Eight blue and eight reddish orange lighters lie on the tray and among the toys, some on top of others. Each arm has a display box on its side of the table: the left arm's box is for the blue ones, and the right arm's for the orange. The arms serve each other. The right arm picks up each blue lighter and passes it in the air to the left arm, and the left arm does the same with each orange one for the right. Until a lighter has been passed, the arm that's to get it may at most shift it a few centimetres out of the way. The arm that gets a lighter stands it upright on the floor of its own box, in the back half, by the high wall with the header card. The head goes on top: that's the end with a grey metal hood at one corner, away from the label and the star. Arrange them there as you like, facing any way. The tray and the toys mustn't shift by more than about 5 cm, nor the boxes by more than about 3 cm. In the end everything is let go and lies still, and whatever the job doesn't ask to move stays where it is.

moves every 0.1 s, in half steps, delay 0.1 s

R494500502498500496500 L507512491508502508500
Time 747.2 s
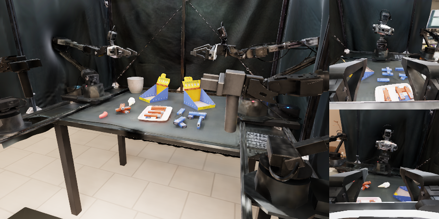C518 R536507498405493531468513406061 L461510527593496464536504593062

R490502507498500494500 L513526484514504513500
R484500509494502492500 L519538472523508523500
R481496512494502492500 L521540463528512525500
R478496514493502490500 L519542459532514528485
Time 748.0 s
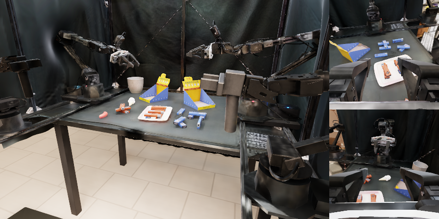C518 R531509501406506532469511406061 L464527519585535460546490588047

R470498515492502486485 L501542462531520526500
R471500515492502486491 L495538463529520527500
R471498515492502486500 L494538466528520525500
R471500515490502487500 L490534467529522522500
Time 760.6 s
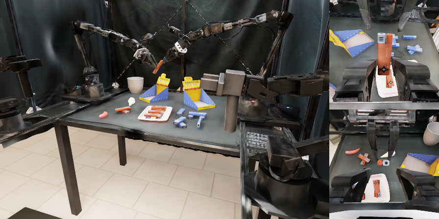C518 R502520513423557528466499406047 L496526515578556472531505595024

L523494492
L506506499
L502510499
L502510499
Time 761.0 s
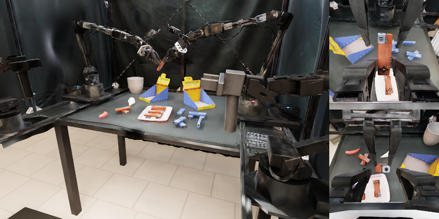C518 R502520513423557528466499406047 L498524514578556471531505595024

L503508501
L503506501
L501504502
hold
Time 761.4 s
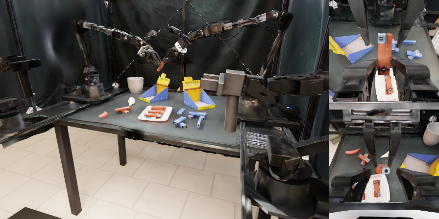C518 R502520513423557528466499406047 L499525514578556472531505595024

hold
hold
R500500500500502500460
R500500500500502500460
R499502498499500498467
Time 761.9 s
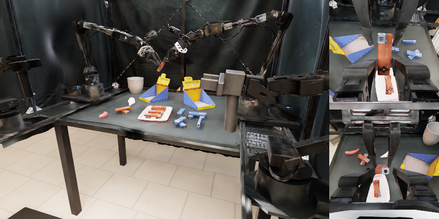C518 R502520513423557528465499406025 L499526514578557472531505595024

R500500500500500500476
R500498500500500500476
R500500500500500500476
L499500498500500500523
L499500498500500500523
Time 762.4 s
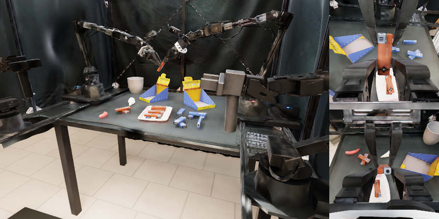C518 R502520513423557528465499406025 L499526514578557472531505595025

L500500500500500500519
hold
hold
hold
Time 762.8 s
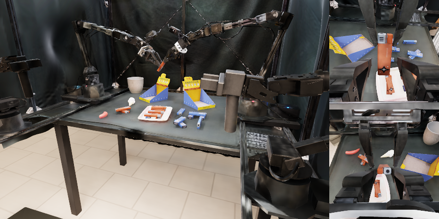C518 R502520513423557528465499406025 L499526514578557472531504595045

hold
R522488495499502498490 L478488505501500502500
R546476491 L459476511500500504500
R559496505492512492490 L467496504501498517500
R560532524487520484490 L482530495502496530500
R546546526488518481490 L496536491503496527500
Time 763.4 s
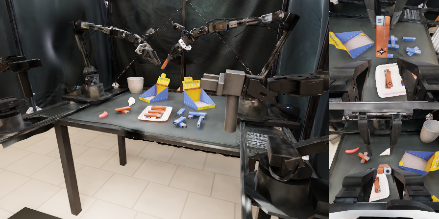C518 R509518513425559529462498408025 L495524515574562473530506595045

R544552531486520482490 L503544488503496527500
R545560533483522481490 L509552485503494532500
R537556530486520482490 L510548487503494527500
R542560532485522480490 L506548484504494529500
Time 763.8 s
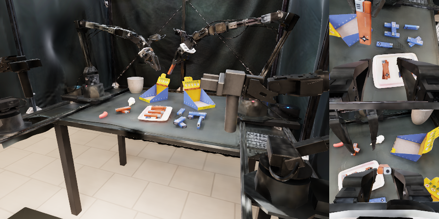C518 R516525519435569533450494414025 L495533513563574476525510596045

R548562531485524480490 L506554484505494533500
R543556525486520482490 L503546486505496526500
R549556527486524482490 L501548487506494528500
R553560527483526481490 L500554485507494532500
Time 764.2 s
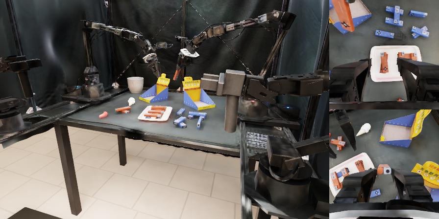C518 R523533524447577535438493422025 L496541511549585481520511597045

R546552521487522484490 L499544487507496525500
R551550522486524482490 L493546490507494527500
R558554523485526480490 L493550488507492532500
R548546516488520483490 L493542490507494525500
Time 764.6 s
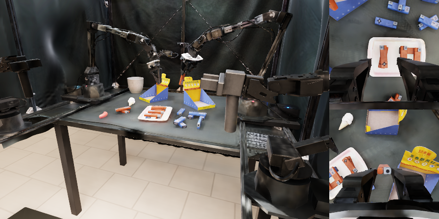C518 R531542529461585535425493434025 L496552509532594487513509599045

R555546517488524483490 L490542491507492525500
R562550517485528480490 L488548492510490528500
R551542513488522483490 L488538492509494525500
R542552521491518484490 L488536492508494523500
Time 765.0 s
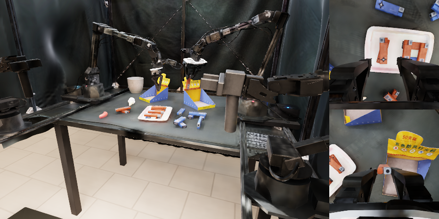C518 R539547533472590534417495445025 L495560508518598492507506600045

R531560526493516488490 L487536495510494522500
R529564527493516488490 L487536495510494522500
R524550520493512490490 L489524496507496517500
R513542516495506493490 L492522497504498509500
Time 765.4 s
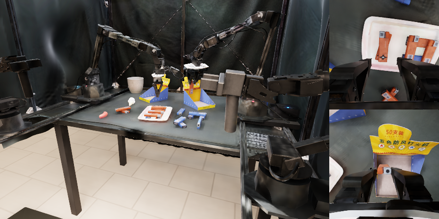C518 R543556537482593532411499454025 L493567507505600498503502600045

R506536513 L495520498
R503530512 L495520498
R503526507 L493518499501498502500
R503524507 L490520502
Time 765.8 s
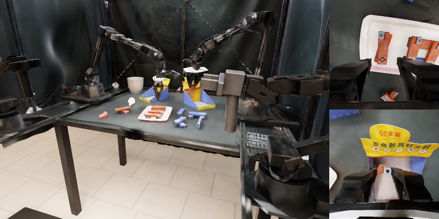C518 R543561540483593532410499456025 L494571506503600499502501600045

R504522505 L488518503502500506500
R504520505 L486518504
R503520503498500496490 L488518503
R505518502 L488514503
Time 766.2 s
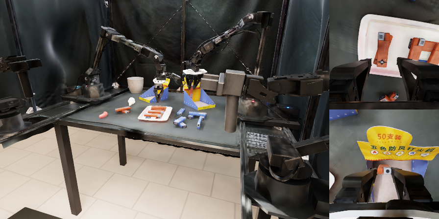C518 R543564542484594531410499456025 L494574506502600499502501600045

R504512500 L488508503
R504504500 L488504503
R506504499 L488502503
R506502499 L488502503
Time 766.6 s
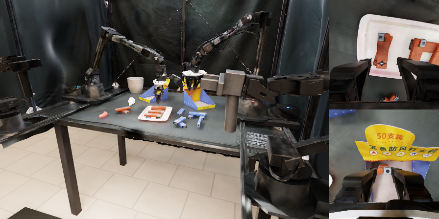C518 R543565542484594531410500456025 L494575506502600499502501600045

L488500503
L490498502
L494496502
L498494501
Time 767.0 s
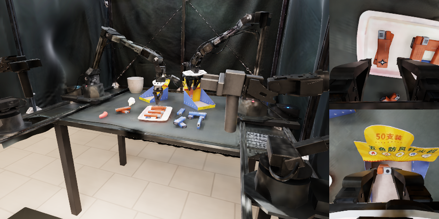C518 R543565542485594531410500456025 L492576506500600500502500600045

R503502497 L499492498
L499492498
L502492499
L502494499
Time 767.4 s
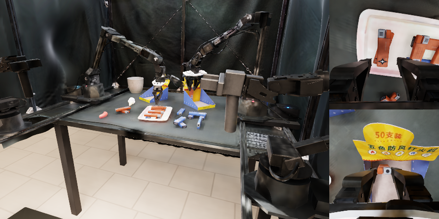C518 R543566542485594531410500456025 L492576506500600500502500600045

hold
hold
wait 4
R497510503 L502510499501498502500
R496518506501502502490 L503518501
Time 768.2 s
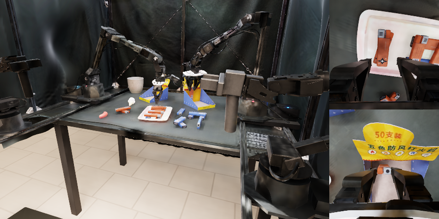C518 R543566542485594531410500456025 L492575506500600500502500600045

R496524506 L501526502
R499522503 L501526502
R502518504 L499532503
R500516504 L497534503
